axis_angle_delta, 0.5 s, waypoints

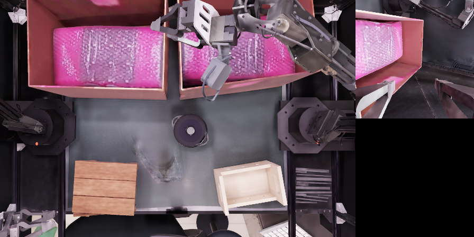R 194 23 434, 6 87 -49, -2 49 87, 53. L -231 314 310, 0 -88 -48, -1 -48 88, 53. Camera 8 -2 921, 2 0 -100, -1 -100 0

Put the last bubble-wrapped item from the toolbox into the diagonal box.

done
